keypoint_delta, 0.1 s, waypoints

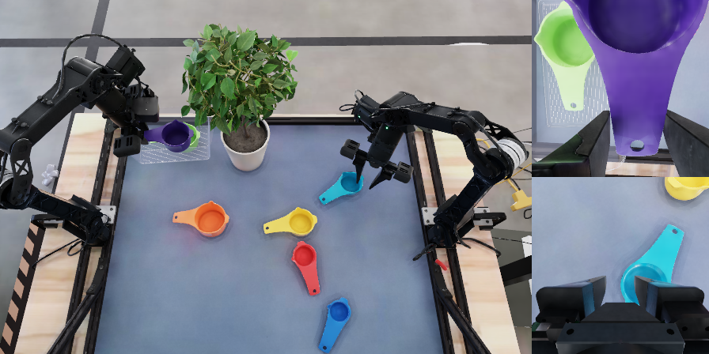R 274 954 422, -22 87 -44, -88 1 47, 32. L -298 841 499, 23 97 1, 9 -1 -100, 33. Camera 1027, 1 91 42, 100 -1 0

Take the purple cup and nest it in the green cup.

R499500500506500498498501502 L487519574503499537509497471
